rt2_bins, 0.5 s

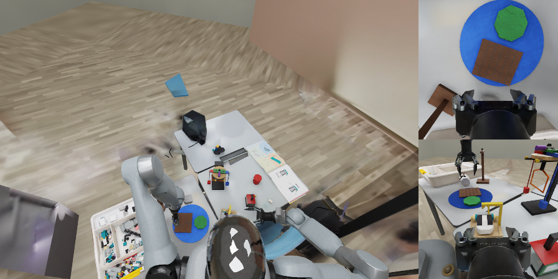R 345 -151 87, 17 86 -49, 98 -19 0, 73. L 307 281 86, -6 14 -99, -93 -36 1, 82. Camera -56 63 1292, 64 2 -77, 5 -100 1

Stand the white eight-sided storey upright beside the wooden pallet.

0 132 82 157 135 126 116 68 120 150 127 151 134 95 45
